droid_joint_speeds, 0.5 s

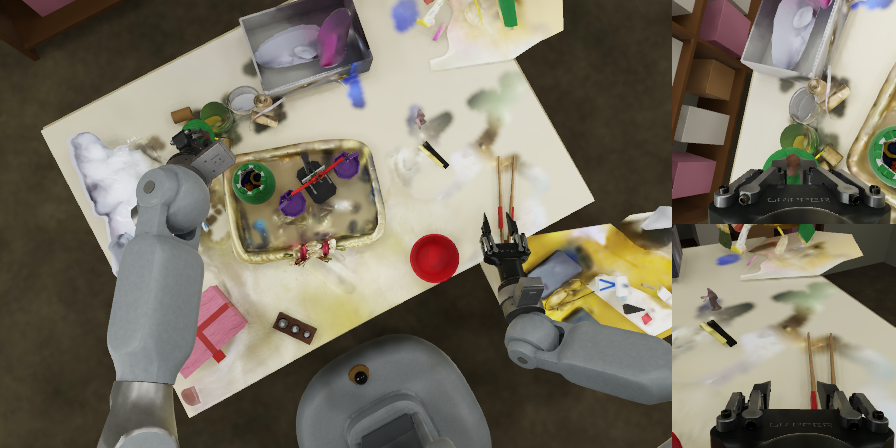R joints -61 13 -36 112 80 28 53, 385 -456 57, 75 -36 -56, -44 -90 -1, 46. L joints -29 -85 96 -40 -59 28 35, 786 -1 238, 49 -20 -85, -87 -19 -46, 13. Camera 469 -108 1263, 5 -3 -100, -47 -88 0

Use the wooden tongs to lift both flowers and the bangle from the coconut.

[-0.10, -0.02, 0.06, -0.04, 0.07, 0.04, -0.04, 0.54, 0.00, 0.00, 0.00, 0.00, 0.00, 0.00, 0.00, 1.00]
